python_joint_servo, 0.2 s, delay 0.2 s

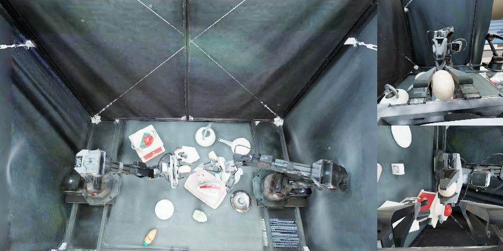R joints -20 -25 51 95 24 166, 53 -79 241, -10 93 -36, -4 36 93, 60. L joints 7 12 43 2 -68 0, 48 -35 233, 8 -98 21, -100 -8 -1, 22. Camera -228 -13 1246, 45 0 -89, 1 -100 0
right.servo_j([-0.350, -0.444, 0.883, 1.654, 0.414, 2.891])
right.gripper.move(0.060)
left.servo_j([0.117, 0.213, 0.749, 0.026, -1.181, -0.003])
left.gripper.move(0.022)

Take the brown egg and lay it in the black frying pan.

right.servo_j([-0.350, -0.449, 0.881, 1.659, 0.415, 2.890])
right.gripper.move(0.061)
left.gripper.move(0.010)
